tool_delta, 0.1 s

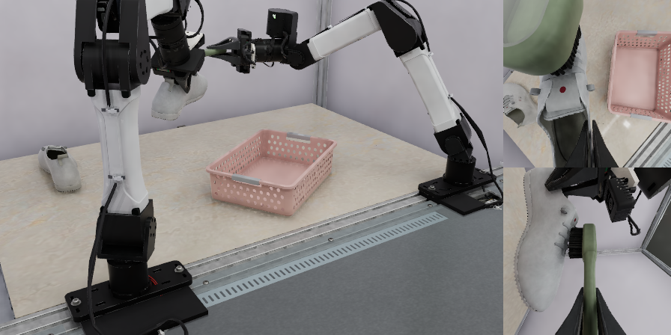R -97 254 1274, -93 -6 -37, 5 -100 3, 14. L -144 300 1114, 9 86 51, 95 8 -31, 6. Camera 555, 0 40 92, 100 0 0

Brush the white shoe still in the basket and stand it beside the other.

R458446481509500510486 L503500500499502500494
